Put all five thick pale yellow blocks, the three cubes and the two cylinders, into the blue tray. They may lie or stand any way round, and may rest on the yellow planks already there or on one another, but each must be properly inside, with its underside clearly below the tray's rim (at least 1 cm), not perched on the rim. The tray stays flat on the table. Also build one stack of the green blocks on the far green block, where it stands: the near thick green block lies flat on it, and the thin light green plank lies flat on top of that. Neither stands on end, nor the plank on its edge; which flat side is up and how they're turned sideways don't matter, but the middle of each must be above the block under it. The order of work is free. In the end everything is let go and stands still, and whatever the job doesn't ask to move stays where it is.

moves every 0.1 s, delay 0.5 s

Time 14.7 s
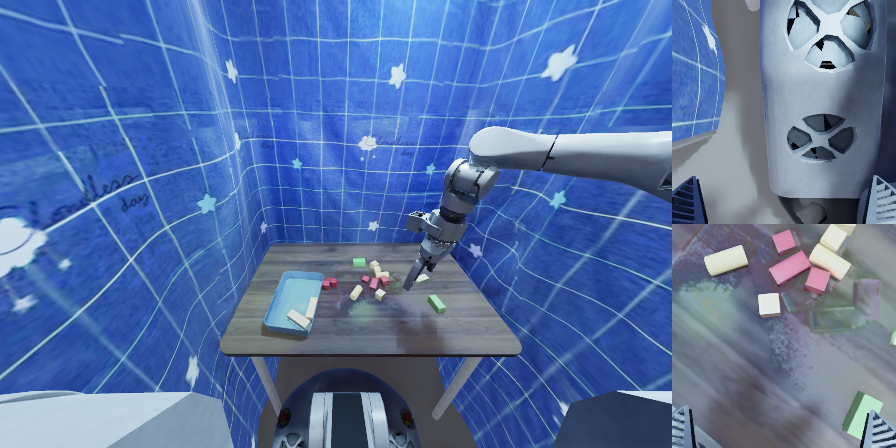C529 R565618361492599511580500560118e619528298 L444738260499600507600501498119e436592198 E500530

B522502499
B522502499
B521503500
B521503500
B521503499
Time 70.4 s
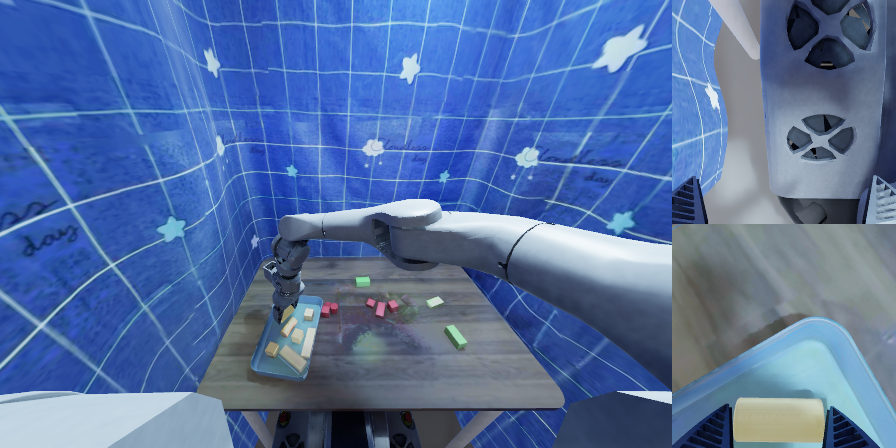C530 R452662358480597513557501582070e533557312 L444740257499600507600501499119e436594195 E500530

R501487500
R501472500
R510468501501500499530
R519473501501500499530
R522476500500499499515
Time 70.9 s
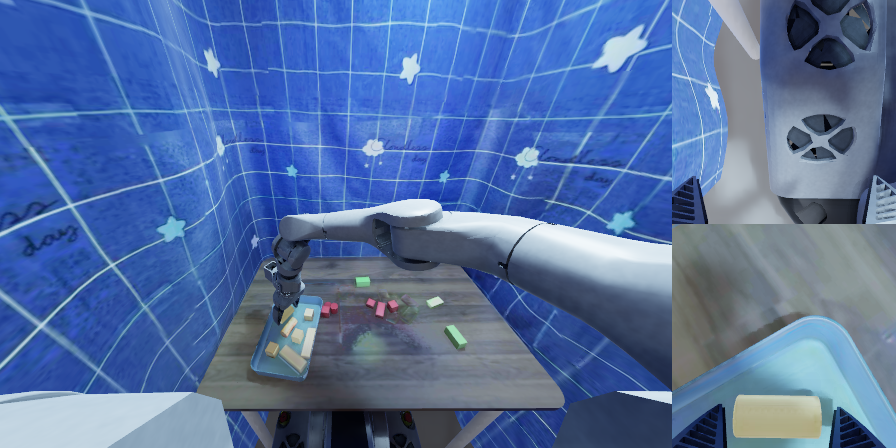C530 R452662358480597514557501582075e534556312 L444740257499600507600501499119e436594195 E500530

R522475501e528481514
R514484502e518485509
R506493507
R502499503
R502499502
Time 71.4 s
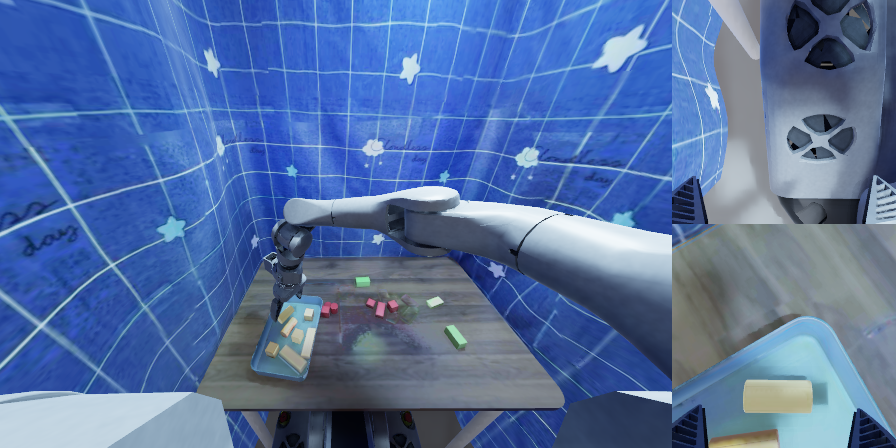C530 R455650357480597513557501582102e539552316 L444740257499600507600501499119e436594195 E500530

R502499502
R501499501
R501500501
hold
hold
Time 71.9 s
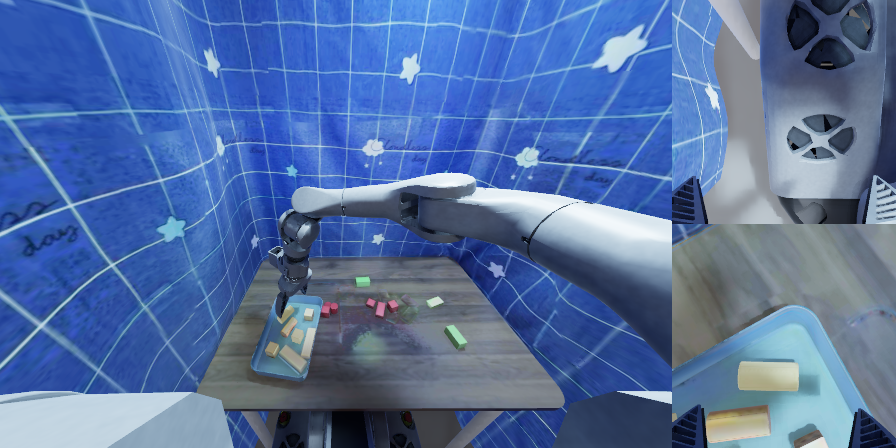C530 R459645357480597513556501583103e545548319 L444740257499600507600501499119e436594195 E500530

R502500504501501500500e503500501
R509501516503501500500e508498502
R520501533506502500500e515495504
R531499549508503500500e522491506
R541496562510503500500e528488507
R551491573513503499500e534485506
R560486578514502499500e539482505
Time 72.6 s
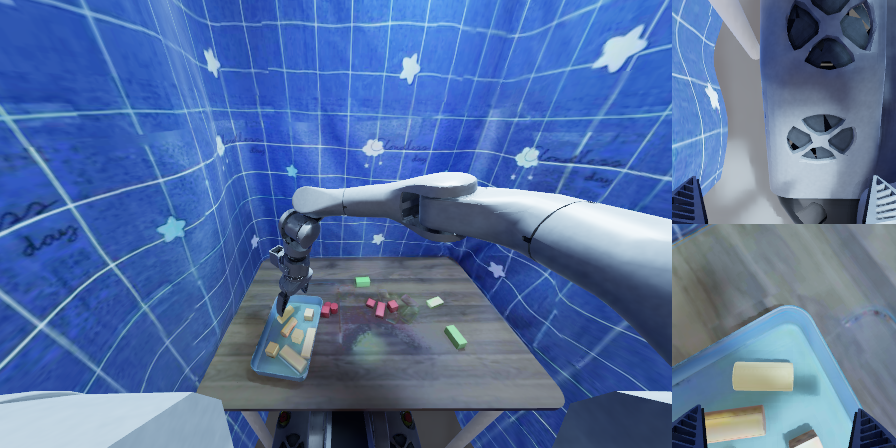C530 R461645359480597515557499582103e547547319 L444740257499600507600501499119e436594195 E500530

R568480579514500499500e545479503
R577475576514498499500e550477499
R583471569514496498500e554475494
R587470557512495498500e556475489
R588471542509493497500e556476483
